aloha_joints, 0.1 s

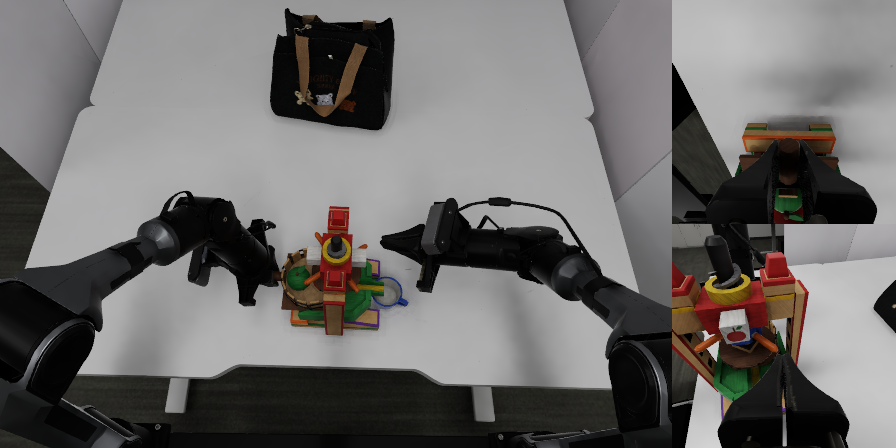R joints 3 94 -43 -93 -57 46, 300 -86 178, 23 88 -42, 97 -25 0, 0. L joints -27 98 -58 -21 48 -100, 270 112 85, -3 -30 -95, 100 -4 -2, 15. Camera -3 -9 848, 44 1 -90, 3 -100 0
[-0.471, 1.703, -1.020, -0.371, 0.833, -1.753, 0.15, 0.057, 1.644, -0.749, -1.616, -0.987, 0.811, 0.00]

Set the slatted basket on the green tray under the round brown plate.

[-0.528, 1.722, -1.057, -0.363, 0.827, -1.813, 0.00, 0.057, 1.644, -0.749, -1.616, -0.987, 0.811, 0.00]
